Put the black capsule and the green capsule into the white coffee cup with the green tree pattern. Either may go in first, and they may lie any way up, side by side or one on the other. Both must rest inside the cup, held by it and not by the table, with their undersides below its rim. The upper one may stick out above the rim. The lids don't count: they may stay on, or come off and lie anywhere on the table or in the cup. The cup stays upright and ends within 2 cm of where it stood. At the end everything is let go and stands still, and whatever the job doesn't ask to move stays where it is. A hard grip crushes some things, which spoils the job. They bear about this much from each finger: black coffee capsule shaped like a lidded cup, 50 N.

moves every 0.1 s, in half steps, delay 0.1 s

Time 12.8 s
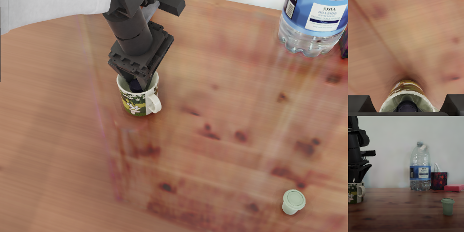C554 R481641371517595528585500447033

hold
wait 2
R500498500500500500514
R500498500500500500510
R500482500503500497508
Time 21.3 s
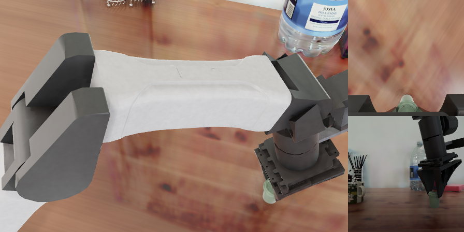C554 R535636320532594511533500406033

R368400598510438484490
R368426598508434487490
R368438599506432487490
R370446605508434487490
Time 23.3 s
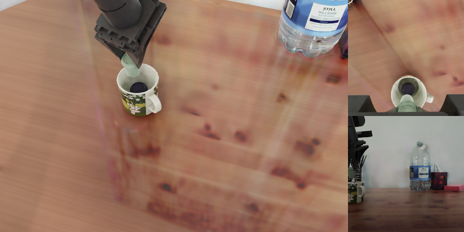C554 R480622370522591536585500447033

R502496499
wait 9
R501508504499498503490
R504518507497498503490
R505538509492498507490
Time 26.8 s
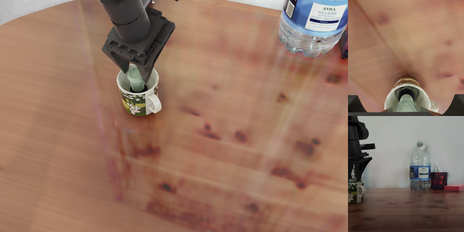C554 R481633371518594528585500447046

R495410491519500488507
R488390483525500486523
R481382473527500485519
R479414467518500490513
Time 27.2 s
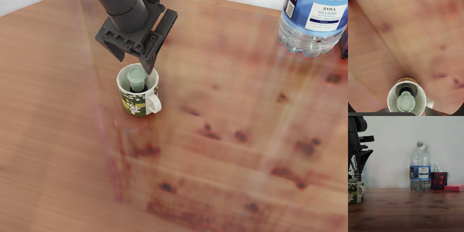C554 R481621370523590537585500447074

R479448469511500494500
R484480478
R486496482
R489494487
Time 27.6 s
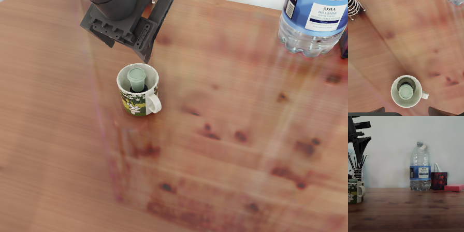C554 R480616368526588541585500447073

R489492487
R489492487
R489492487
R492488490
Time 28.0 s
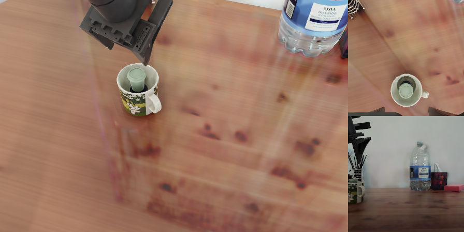C554 R479616367525588540585500447073

R494486494
R497492497
R497500497
R497504499
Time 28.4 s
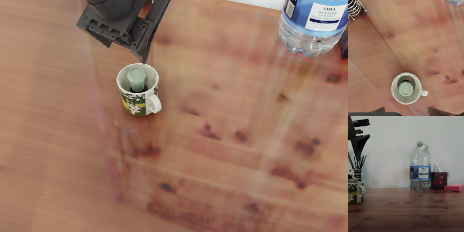C554 R479614367527587542585500447073

R497506499
R497504499
R497504499
R497504499
R497504499
R499504498
R499504498
R499504498
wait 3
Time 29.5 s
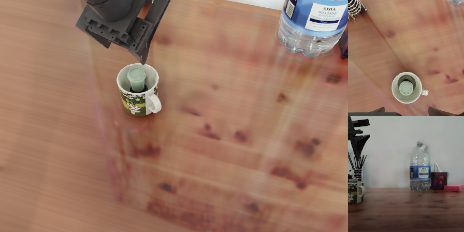C554 R478614367526587542585500447073

hold
hold
hold
hold
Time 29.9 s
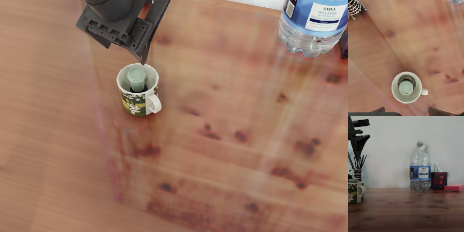C554 R478614367526587541585500447073

hold
hold
hold
hold
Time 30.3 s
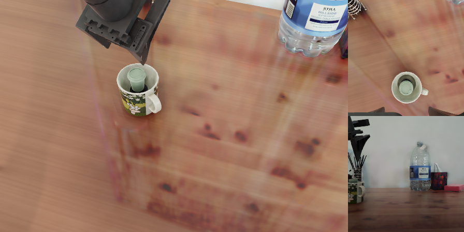C554 R478614367526587541585500447073

hold
hold
hold
hold
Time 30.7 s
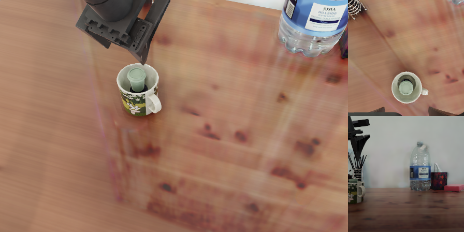C554 R478614367526587541585500447073

done
